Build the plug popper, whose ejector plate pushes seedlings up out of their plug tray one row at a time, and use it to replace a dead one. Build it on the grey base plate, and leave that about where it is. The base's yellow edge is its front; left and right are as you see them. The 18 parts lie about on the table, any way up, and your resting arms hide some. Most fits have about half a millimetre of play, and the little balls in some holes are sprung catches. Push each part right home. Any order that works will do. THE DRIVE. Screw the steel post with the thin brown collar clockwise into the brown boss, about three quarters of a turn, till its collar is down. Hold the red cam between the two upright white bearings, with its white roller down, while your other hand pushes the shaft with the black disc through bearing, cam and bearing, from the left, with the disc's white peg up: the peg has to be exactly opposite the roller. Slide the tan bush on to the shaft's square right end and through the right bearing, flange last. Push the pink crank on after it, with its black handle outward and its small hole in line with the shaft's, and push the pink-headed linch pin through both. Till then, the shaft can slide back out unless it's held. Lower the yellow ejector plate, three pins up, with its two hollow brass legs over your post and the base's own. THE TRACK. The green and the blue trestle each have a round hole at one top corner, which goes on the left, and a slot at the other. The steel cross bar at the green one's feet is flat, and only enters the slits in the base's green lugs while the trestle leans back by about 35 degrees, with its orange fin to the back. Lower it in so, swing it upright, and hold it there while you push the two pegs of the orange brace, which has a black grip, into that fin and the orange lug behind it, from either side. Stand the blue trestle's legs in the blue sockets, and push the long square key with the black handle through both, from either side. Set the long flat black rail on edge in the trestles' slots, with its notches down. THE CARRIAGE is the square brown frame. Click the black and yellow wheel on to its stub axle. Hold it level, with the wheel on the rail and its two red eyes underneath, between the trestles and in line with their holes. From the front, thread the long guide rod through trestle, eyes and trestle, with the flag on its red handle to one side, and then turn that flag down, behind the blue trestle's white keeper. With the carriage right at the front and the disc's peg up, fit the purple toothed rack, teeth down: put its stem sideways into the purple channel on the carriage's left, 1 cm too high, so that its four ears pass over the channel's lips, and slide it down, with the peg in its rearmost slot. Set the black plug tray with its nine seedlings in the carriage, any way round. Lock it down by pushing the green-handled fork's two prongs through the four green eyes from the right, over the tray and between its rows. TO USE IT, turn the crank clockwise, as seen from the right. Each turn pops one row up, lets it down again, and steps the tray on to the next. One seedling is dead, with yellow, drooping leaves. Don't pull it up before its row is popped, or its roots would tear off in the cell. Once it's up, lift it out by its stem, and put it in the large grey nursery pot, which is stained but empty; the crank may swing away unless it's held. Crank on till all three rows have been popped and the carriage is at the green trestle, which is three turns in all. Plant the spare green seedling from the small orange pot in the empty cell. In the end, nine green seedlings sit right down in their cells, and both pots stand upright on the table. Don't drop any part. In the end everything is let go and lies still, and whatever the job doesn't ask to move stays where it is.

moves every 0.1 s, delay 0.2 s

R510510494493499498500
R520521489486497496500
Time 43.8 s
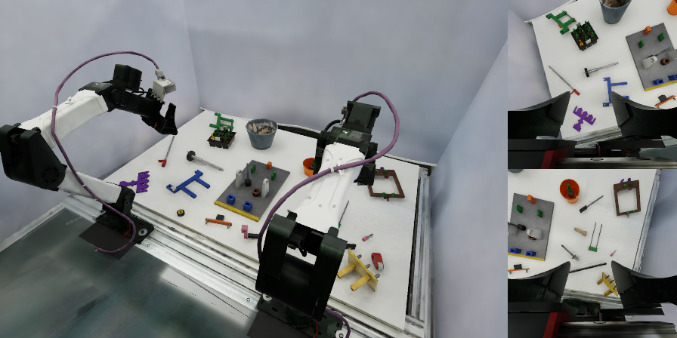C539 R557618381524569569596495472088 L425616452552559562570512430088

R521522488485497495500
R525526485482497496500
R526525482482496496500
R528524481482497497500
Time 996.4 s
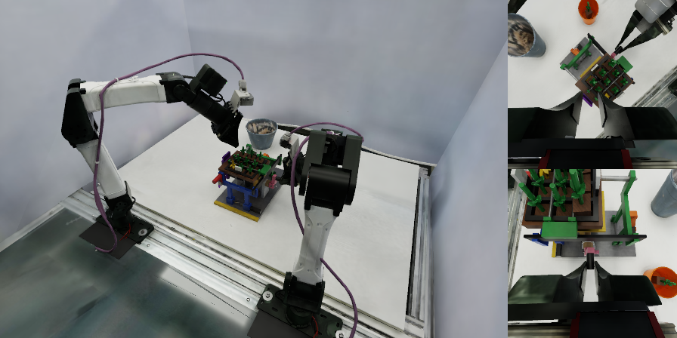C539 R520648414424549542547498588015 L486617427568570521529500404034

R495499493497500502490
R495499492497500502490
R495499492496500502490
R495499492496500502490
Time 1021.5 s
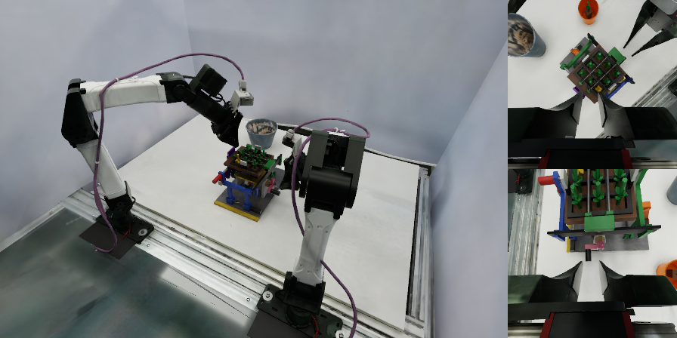C539 R520645406423552536548510587034 L486617427568570521529500404034

hold
hold
R500498501
R500498501
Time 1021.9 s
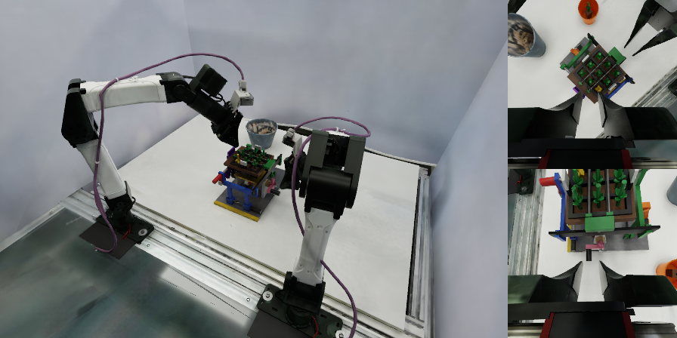C539 R520645406422552536548511587034 L486617427568570521529500404034

R500498502
R500498502
R500498502
R500498502
R500498502
R500498502
R500498502
R500498502
R500498502
R500498502
R500498502
hold
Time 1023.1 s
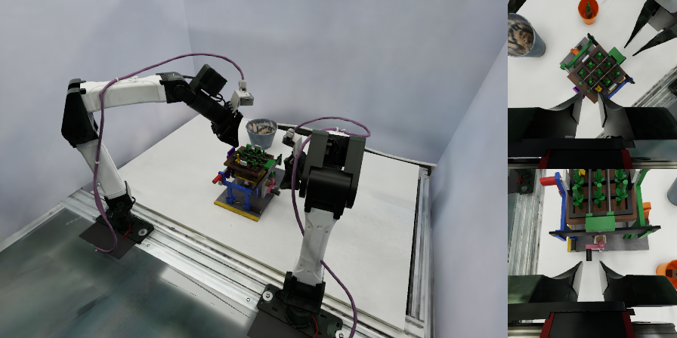C539 R520645406422552536547510588034 L486617427568570521529500404034

hold
hold
hold
hold
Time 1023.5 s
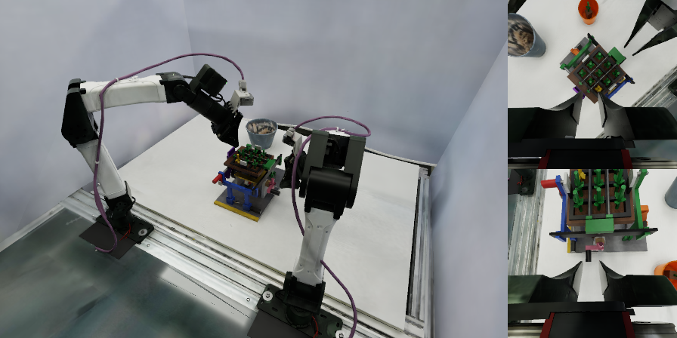C539 R520644406422551536547510588034 L486617427568570521529500404034

R507508495506500498511
R513514491513500496511
R512514490512500497508
R506515490509501497500
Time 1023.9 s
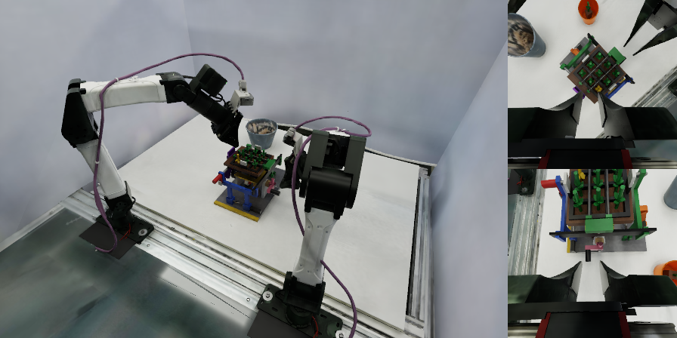C539 R521644406422551537547508588041 L486617427568570521529500404034

R500511497507500498500
R496514495505501499500
R493513495502500499500
R491510496
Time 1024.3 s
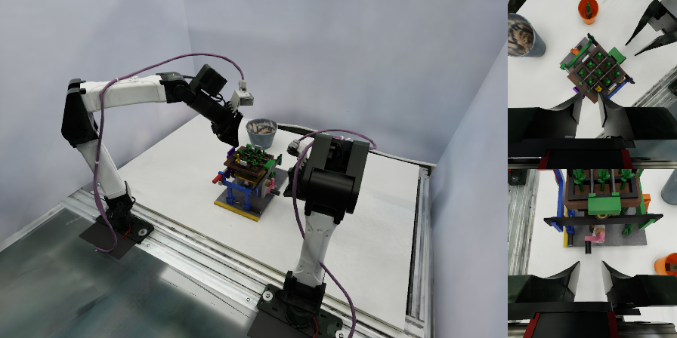C539 R524649403423549541549503587045 L486617427568570521529500404034

R490505498501499499500
R489505497500499499500
R488505496
R490501497
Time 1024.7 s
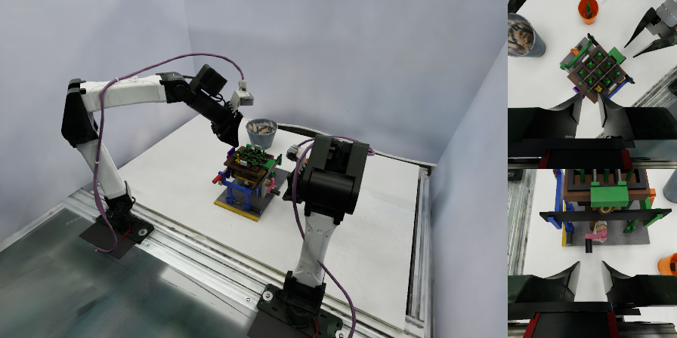C539 R523652403424549542549501587045 L486617427568570521529500404034

R493497498500499500500
R495496498
R495497498
R495497498
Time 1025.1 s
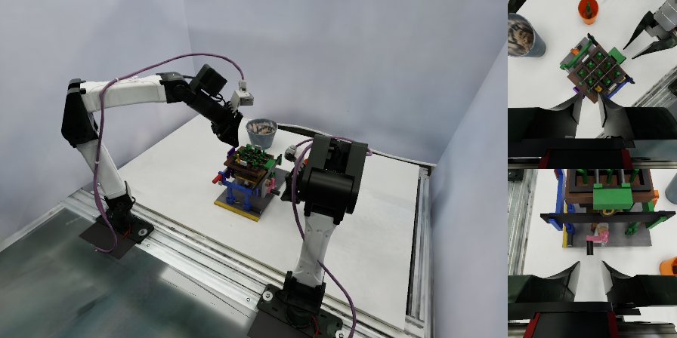C539 R522653403423549541548501588045 L486617427568570521529500404034

R495497498
R495497498
R495497498
R495497498
R496498498
R497500498
R499503498
R499503498
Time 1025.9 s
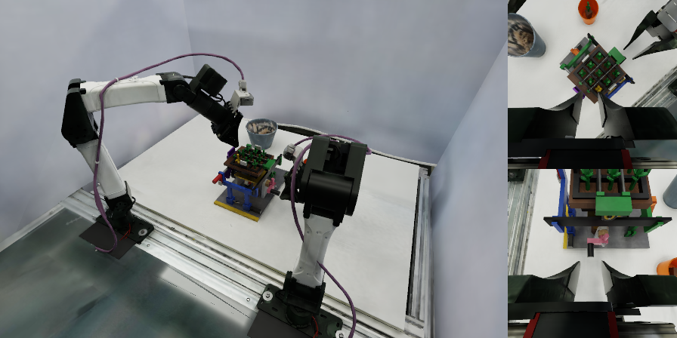C539 R521651403423549542547499588045 L486617427568570521529500404034

R499503498
R499503498
R499503498
R499503498
R499503498
R499503498
R499503499
R500503499
R500502499
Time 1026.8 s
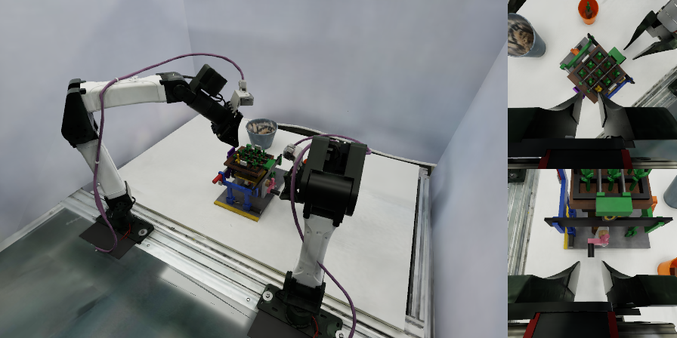C539 R521651403423549541547500588045 L486617427568570521529500404034

R501502499
R501502499
R497504504
R494506508501501499500
R491507510
R492509509
R497506509
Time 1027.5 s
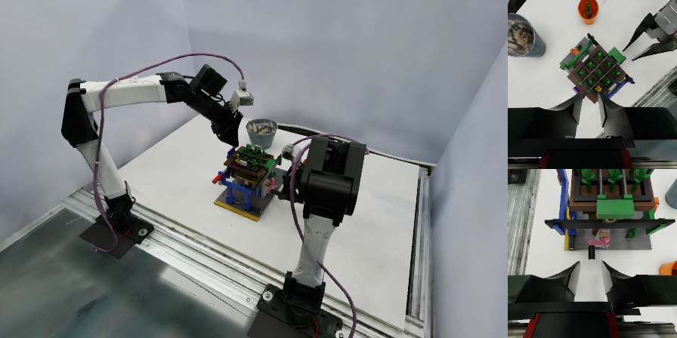C539 R519652403422548541547501588045 L486617427568570521529500404034

R499506509
R499507508
R500508507
R499509505499501497500
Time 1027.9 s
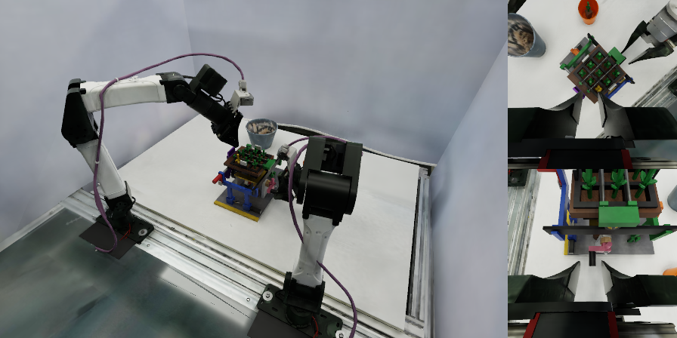C539 R516653405422547541547501588045 L486617427568570521529500404034

R499510504
R499511503499501497500
R501511503499501497500
R504510503499501497500
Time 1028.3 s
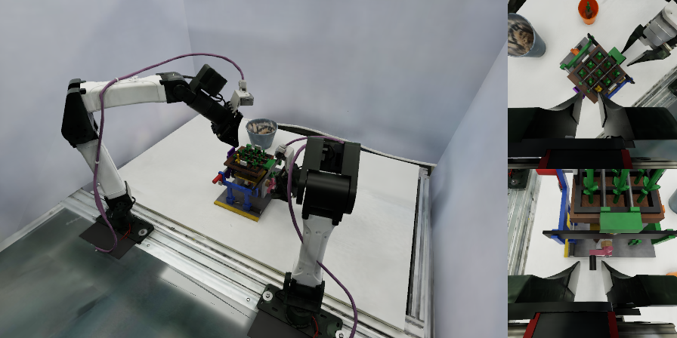C539 R514653405421547540546501589045 L486617427568570521529500404034

R506509504499502497500
R506509503499502497500
R506509503499501497500
R506509503499501497500
R505509503499501496500
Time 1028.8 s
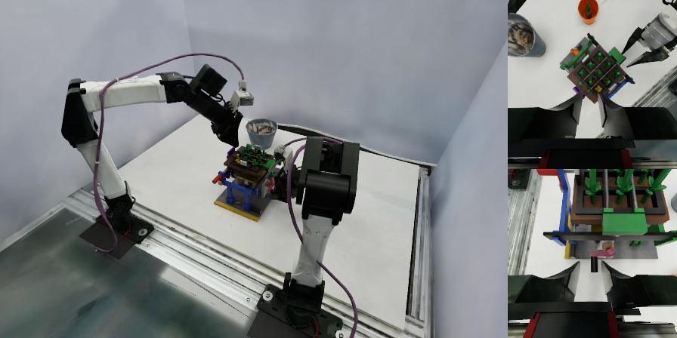C539 R513653405421546540546502589045 L486617427568570521529500404034

R506509503499501497500
R506509503499501497500
R506509503499501497500
R506509503499501497500
R505509503499501497500
R505508503499501497500
R505506503500501497500
R505504503501501497500
R504504503501501497500
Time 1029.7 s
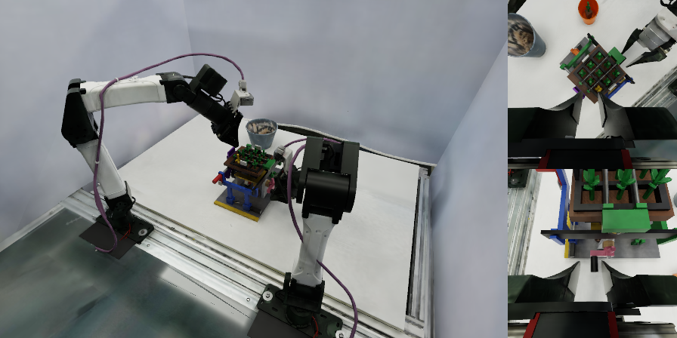C539 R513655405421547540546503589045 L486617427568570521529500404034

R504503503
R504503503
R504503502
R503503502
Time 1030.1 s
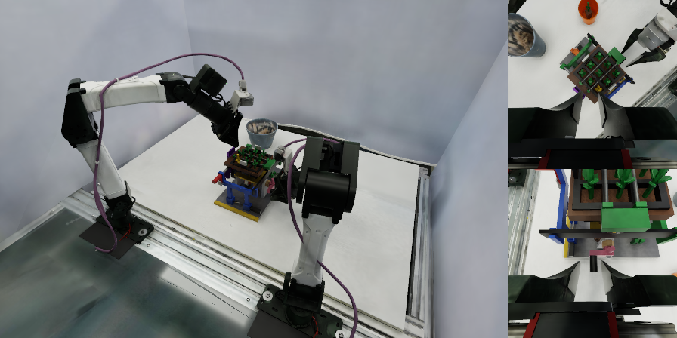C539 R514655405422548540547502588045 L486617427568570521529500404034

R503503502
R503503502
R503503502
R503503502
R503503502
R502502501
R501502500
hold
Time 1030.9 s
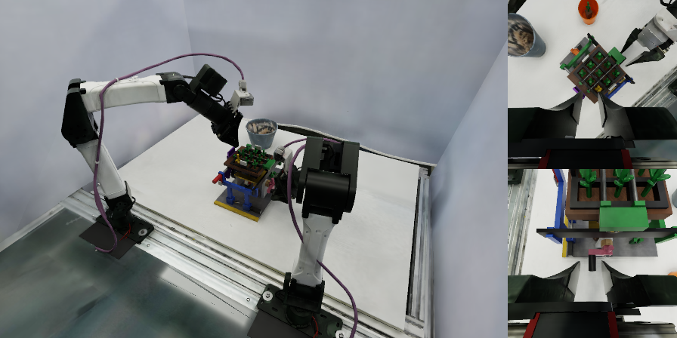C539 R514655406423549541547501588045 L486617427568570521529500404034

hold
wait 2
R500501500500500500460
R500501499500500500460
R500501500500500500467
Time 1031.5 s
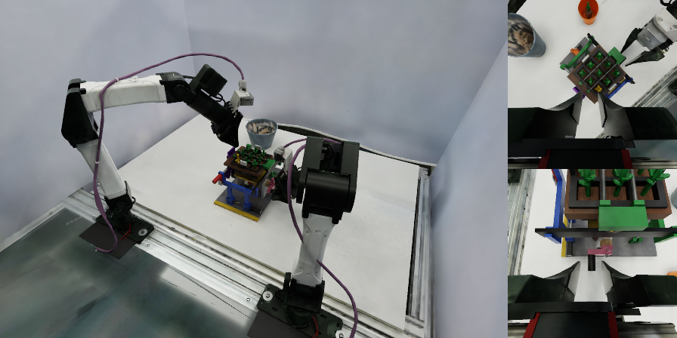C539 R514655406423549541547500588039 L486617427568570521529500404034

R500501498498500501485
R500501498499500501485
R500501498499500501485
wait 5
R499501498
R498501499
R498501498
R499500499
hold
hold
R500491500
R501483501
R502480503
R502479505
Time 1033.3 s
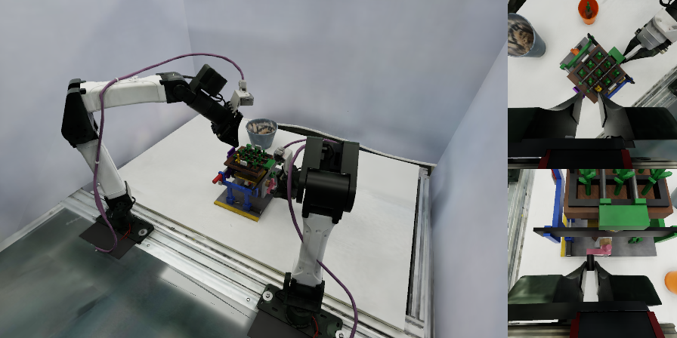C539 R515656406423549541547500588015 L486617427568570521529500404034

R503481506
R504483507
R504481510
R505480512
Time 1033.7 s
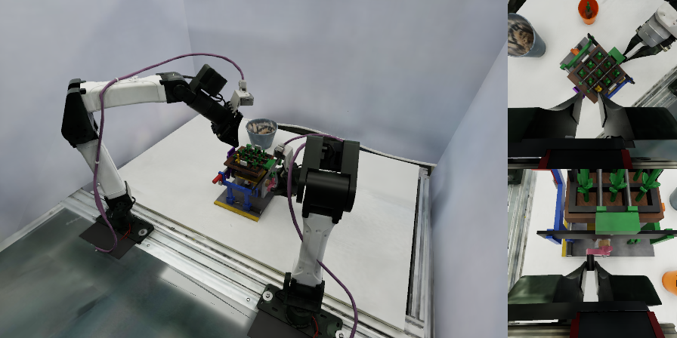C539 R515654406423550540547501588015 L486617427568570521529500404034

R507478514504499500490
R507477515505499500490
R509478518506499500490
R509478520508500500490
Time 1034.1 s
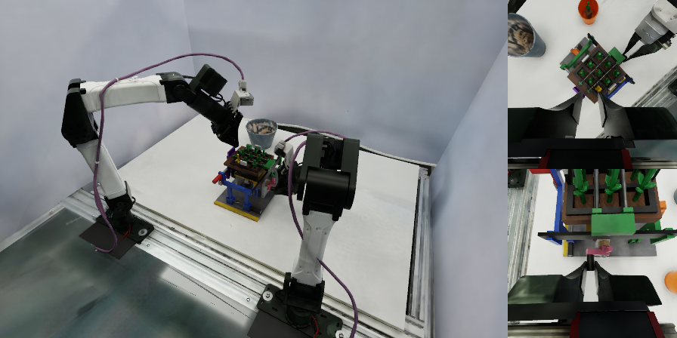C539 R515653407423551538547506588015 L486617427568570521529500404034

R510479522509500500490
R511478524511500499490
R512478525512500499490
R512481524512501498490
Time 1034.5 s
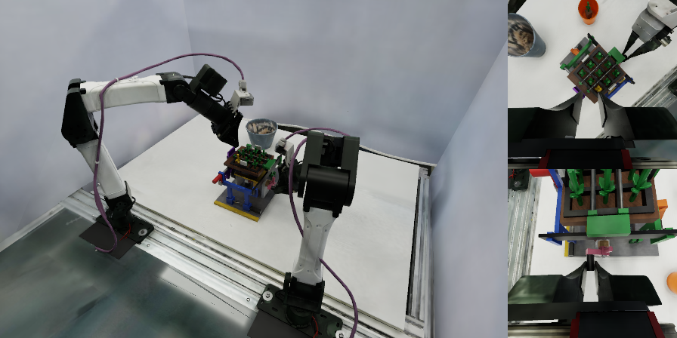C539 R515652407422551535546510588015 L486617427568570521529500404034

R513484523513501497490
R513485523513501497490
R513484523513501497490
R512484523513501497490
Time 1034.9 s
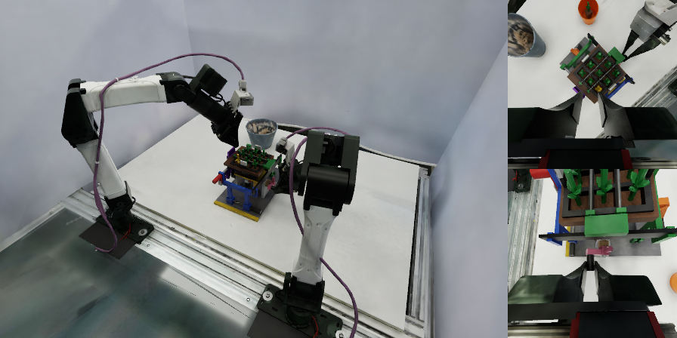C539 R515652407421551534546512588015 L486617427568570521529500404034

R512484523513501496490
R512484523513501496490
R512484523513501496490
R512484523513501496490
R512484523513501496490
R512484522513501496490
R512485522512501496490
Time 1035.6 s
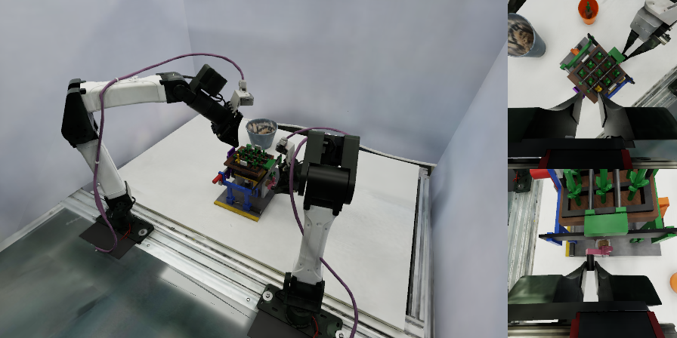C539 R515652407421551534546512588015 L486617427568570521529500404034

R511488519511501496490
R509492517510501496490
R506497512508500496490
R502500505504500498490
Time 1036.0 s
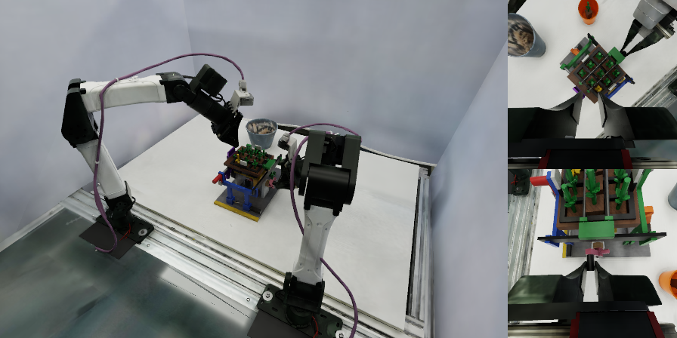C539 R517649411422549538547507588015 L486617427568570521529500404034

R499501499
R497501496
R496502494
R496501494
